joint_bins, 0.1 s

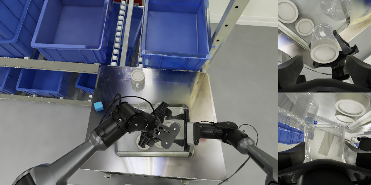R joints 12 98 -48 -95 -61 28, 286 -56 126, 10 92 -38, -94 -4 -34, 74. L joints -42 95 -87 -16 60 85, 261 -17 220, 17 -50 -85, 79 -44 42, 85. Camera 73 58 819, 48 3 -88, 7 -100 1

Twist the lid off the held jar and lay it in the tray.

130 129 126 127 128 128 170 128 128 128 128 128 128 255
